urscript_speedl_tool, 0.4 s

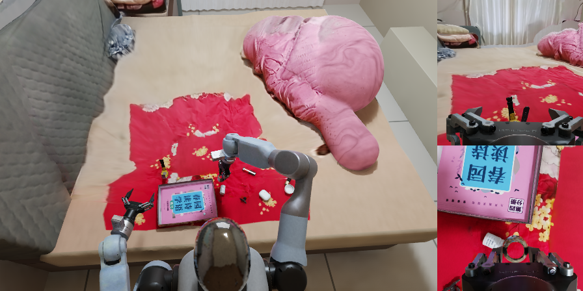R 17 1230 634, -16 99 -5, -30 0 95, 39. L -352 1116 506, 18 28 94, 98 0 -19, 103. Camera 1322, 0 83 56, 100 0 0

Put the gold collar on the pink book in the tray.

speedl(in_tool([0.181, -0.037, 0.100, 0.03, 0.02, -0.19]), a=5) # right
rq_move(255) # right
speedl(in_tool([0.000, 0.000, 0.000, 0.00, 0.00, 0.00]), a=5) # left
rq_move(0) # left
